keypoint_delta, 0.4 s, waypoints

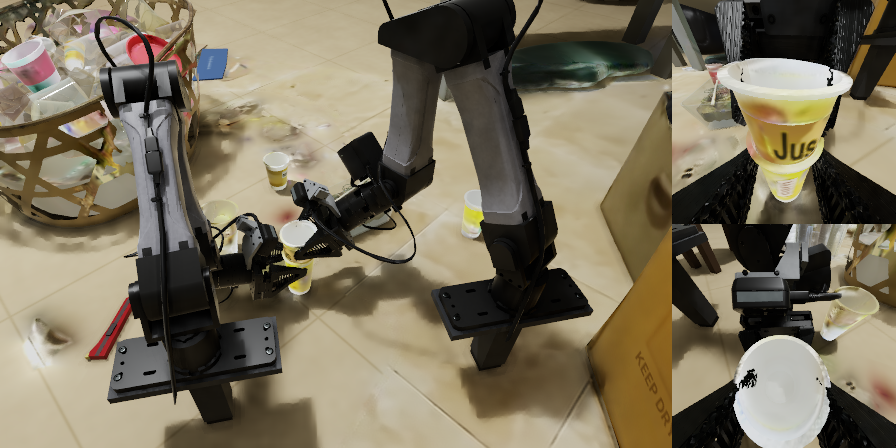R -69 563 548, -84 50 -21, -25 -1 97, 54. L -74 608 544, 93 19 32, 33 1 -94, 52. Camera 679, 0 69 73, 100 0 0

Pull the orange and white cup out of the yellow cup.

R502486499499499504501500495 L500500500498500505501500497
